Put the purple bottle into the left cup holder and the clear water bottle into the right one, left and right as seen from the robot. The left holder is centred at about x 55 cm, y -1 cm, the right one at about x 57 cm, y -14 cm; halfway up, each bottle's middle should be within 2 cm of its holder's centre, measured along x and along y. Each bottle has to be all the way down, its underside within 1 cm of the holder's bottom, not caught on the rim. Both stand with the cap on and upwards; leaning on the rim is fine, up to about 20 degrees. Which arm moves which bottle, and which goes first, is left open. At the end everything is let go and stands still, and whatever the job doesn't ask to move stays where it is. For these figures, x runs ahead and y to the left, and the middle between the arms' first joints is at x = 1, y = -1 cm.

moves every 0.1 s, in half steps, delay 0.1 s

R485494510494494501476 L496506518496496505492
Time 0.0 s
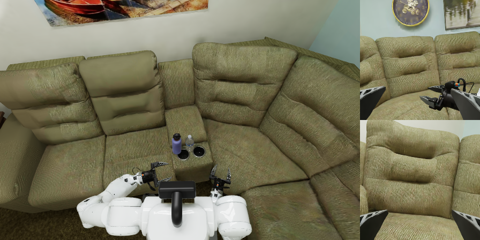C556 R567826368532489594593486467081e556766265 L477789347597487520521514403080e390742283

R471488517487488502476 L491512536492492511492
R446474530479478504487 L483520567486484521495
R428468539471472504500 L477526591478478527500
R416456550469466505500 L475526605477476530500e494488514
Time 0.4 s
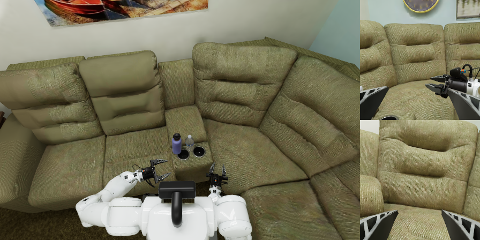C556 R558824374521502598597484479058e561764260 L475793356596501529529507404073e389740284

R411454555469464505500 L478526610476474532500e499494521
R411454559469464505500 L484526614476474532500
R409456564467464506500 L490526613478476532500
R413454576469464505500 L498522618478474532500
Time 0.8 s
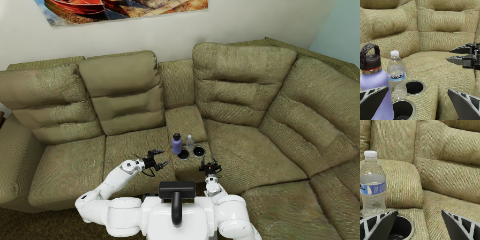C556 R539818384495530595599487509058e570761260 L470802379585531543546497411073e389739289

R414452582471464504500 L505522619478474532500
R430460583475470504500 L521514606481478525500
R441466582478474505500 L530510595484482522500
R461480565484480504500 L536506565488488515500
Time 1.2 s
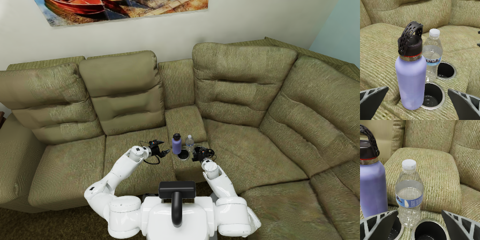C556 R524813396474549583594494532058e573761273 L469808398568555549561495421073e395741299

R474482554492486502500 L537498546492492511500
R488494529496494500500 L523498524496496506500
R494492514 L514496509
hold
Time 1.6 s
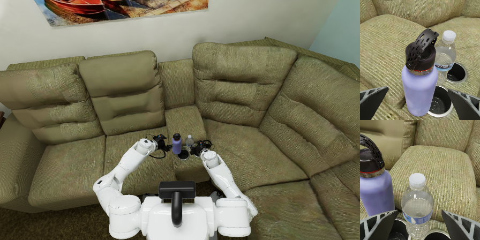C556 R518811406465556575591499542058e571759287 L475809408559564549567496426073e403742308

hold
hold
R493504513 L511508508
R487508527 L523512518
R475512551 L544514534
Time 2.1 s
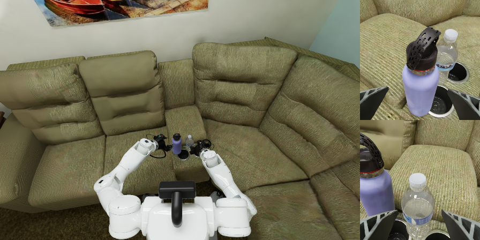C556 R517812407465556575591500542058e570759289 L475811409558565549567496426073e405743310

R468514568 L559518544
R468510564 L559514541
R473504557 L554510535
R480504540 L539504527
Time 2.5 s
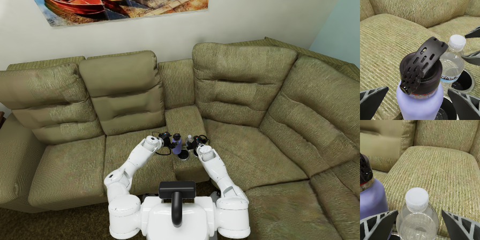C556 R512816418465556575591500542058e562759299 L484815416558565550567496426073e415744316

R485502528502500499500 L530502518
R492500515 L516498510
R496498506 L508498503
hold
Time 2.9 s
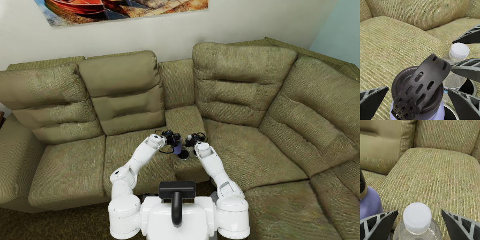C556 R510817422465556575591499542058e558757304 L488816419558564550567496426073e421744320

hold
hold
R500498500500500500460 L503498501500500500460
R500500500500500500460 L500498500500500500460
R500500500500500500460 L500500500500500500460
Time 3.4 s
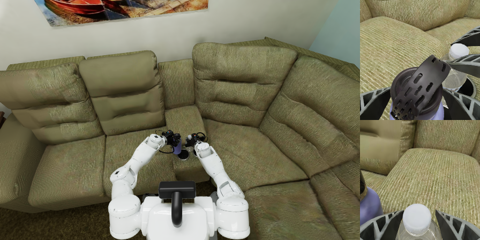C556 R510817423465556575591499542039e558757304 L488816419558564550567496426054e421744320

R500500500500500500467 L500500500500500500460
R500500500500500500467 L500500500500500500460
R500500500500500500467 L500500500500500500460
R500496500 L500496500
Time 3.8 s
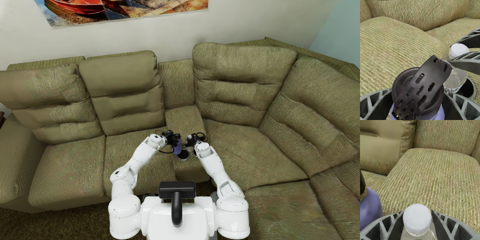C556 R510817423465556575591499542034e558757304 L488816419558564550567496426049e421744320

R500492500 L500492500
R502478499 L502478499
R507466501 L503464501
R513464503 L509460504
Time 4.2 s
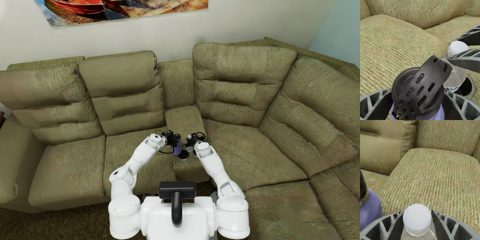C556 R510815422465557575590499543034e559757303 L488815418558566548567496426049e420744319

R513472500 L510462506
R511484499 L507474505
R507494501 L504482507
R505498502 L501488506
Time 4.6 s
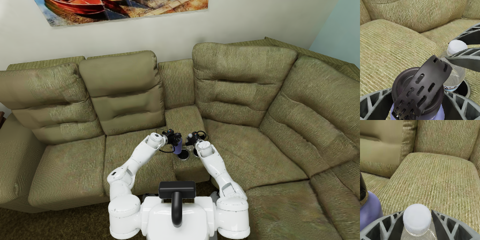C556 R511810422465556575590499543034e561757302 L489811418558565549567496426048e418744319

R504496503 L501488506
R504496503 L502492504
R504496503 L502496504
R504496503 L502496504
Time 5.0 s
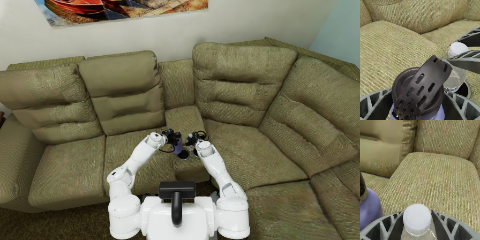C556 R511811422465556575590499543034e561757302 L489810418558565549567496426048e418744319

L501496502
L501496502
hold
hold
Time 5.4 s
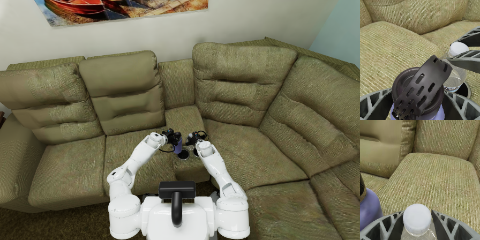C556 R511810422465556575590499543034e562757302 L489809418558565549567496426048e418744319

hold
R511498499 L507498496
R521498498498500501490 L514496493
R545498495495500503490 L529496483
R561496491495500503490 L540496477
R572498492495500503490 L549502473
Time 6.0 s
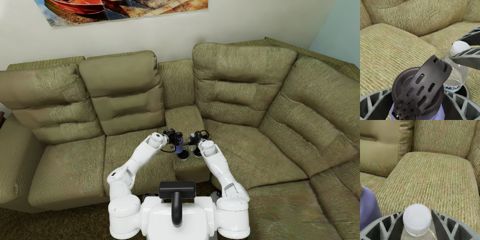C556 R515809421464557574590501543034e564757301 L492808418558564550568497426048e418744318

R573506489492500502490 L551510472
R558530490492500502490 L535532476
R542550490493500504490 L521548480
R519566488 L505566484
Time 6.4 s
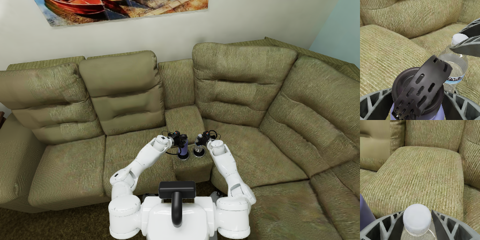C556 R529812420463559572590505543034e571755300 L500810414559564550567496426048e421747317

R505568493 L502572486
R492570493 L501576484
R489570492 L502576486
R490560494 L502568486
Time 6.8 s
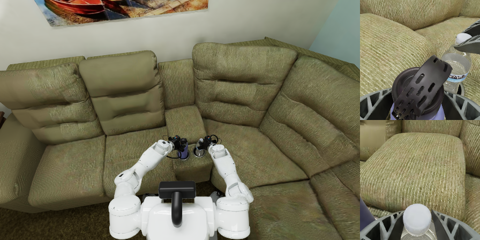C556 R532826418463560571590506542034e568755302 L500823412558564550567496426048e427749317

R490552494 L503558487
R492534497 L503542489
R492524497 L504530491
R493514499 L504520494
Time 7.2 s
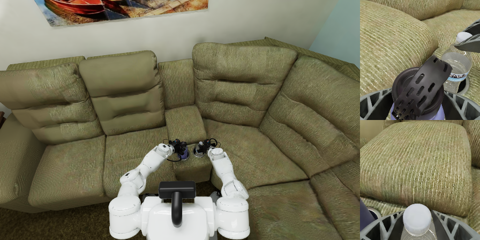C556 R531835417463560571590507542034e563755305 L500833411558564550568496426048e432750317

R492514497 L504518494
R493508499 L504512495
R493504499 L504506495
R495502498 L504502495
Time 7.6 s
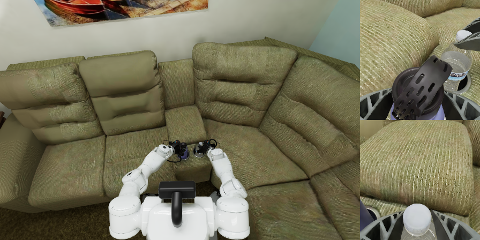C556 R531837417463560571591507542034e562755306 L500836411558564550568496427048e435750318

R495502498 L503502496
R494502496 L503502496
R494502496 L503502496
R495502498 L503502496
R496502497
hold
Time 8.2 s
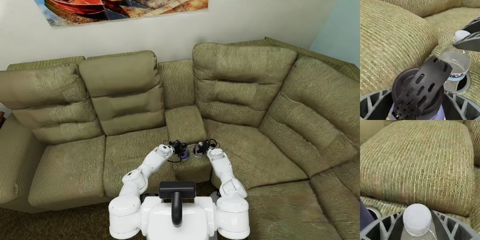C556 R531837417462560571590507542034e561755306 L500836410558564550567496426048e435750318

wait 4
R500502500500500500524 L500502500499500498525
R502502499500502500524 L500502500499500498525
R502500499500502500520 L498500501500500500521
L494506496498500501505
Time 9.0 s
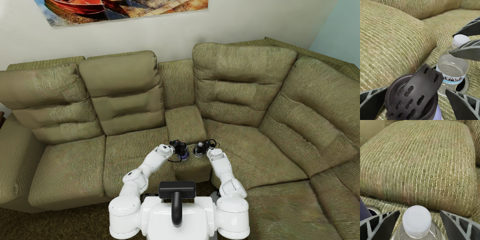C556 R530837417462560571590507543055e561755306 L501835411559563550567496426070e436750318

R505500502 L492508497
R505502502 L492508497
R503500501 L496504497
R505488493 L491492491
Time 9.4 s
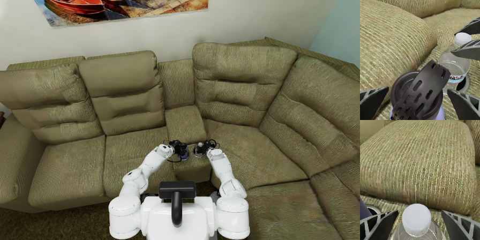C556 R530838417462560571590507542057e561755306 L500835411559564549567495426072e435750318

R509482482 L483484484
R525470453 L458468470
R535458433 L441456456
R539456424 L430452451
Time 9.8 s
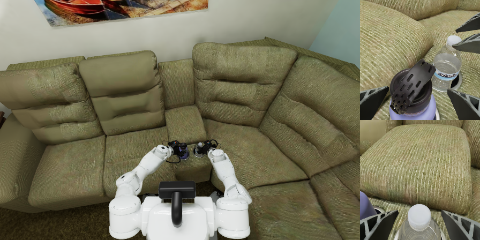C556 R532830412462559571591507542057e568757298 L498830406560564549566495425072e425751313

R539462424 L428454452
R527474443 L446468465
R520486460 L462482479
R510496479 L481494489
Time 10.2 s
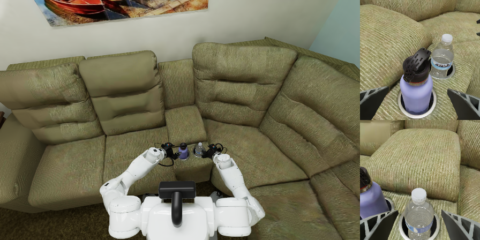C556 R538822401462559571591507542057e579756284 L487821398560564549567495425072e409749305

R504502491 L490498498
R501504497
hold
hold
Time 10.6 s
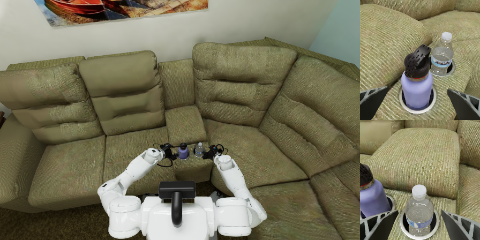C556 R539822399463559571591507542057e580756282 L486821397559564549567495426072e407748304

hold
hold
hold
hold
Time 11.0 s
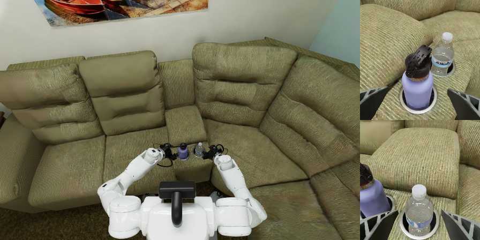C556 R539822399463560571591507542057e580756282 L485821397559564549567495426072e407748304

hold
hold
hold
hold
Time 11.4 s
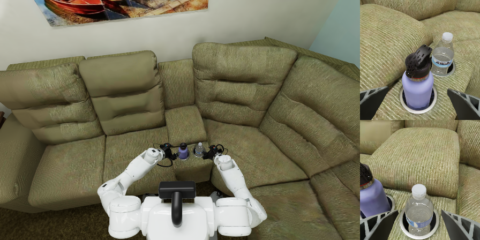C556 R539822399463560571591507542057e580756282 L485821397559564549567495426072e407748304

hold
hold
hold
hold
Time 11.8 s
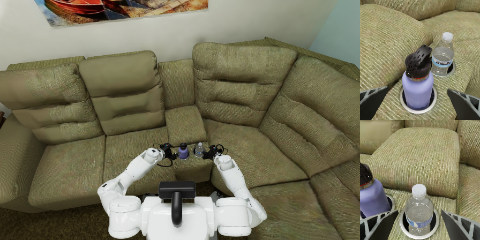C556 R539822399463560571591507542057e580756282 L485821397559564549567495426072e407748304

done
